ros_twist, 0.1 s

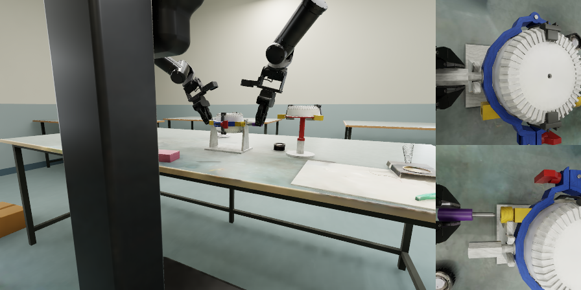R 448 -162 139, 0 26 -97, 100 -2 0, 16. L 503 132 132, -1 -46 -89, -100 2 0, 21. Camera -479 -451 212, 87 47 -18, 47 -88 0

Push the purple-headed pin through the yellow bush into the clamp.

right_twist: {linear: {x: -0.003, y: 0.048, z: 0.001}, angular: {x: 0.00, y: 0.00, z: 0.00}}
right_gripper: {position: 0.000}
left_twist: {linear: {x: 0.000, y: 0.000, z: 0.000}, angular: {x: 0.00, y: 0.00, z: 0.00}}
left_gripper: {position: 0.000}
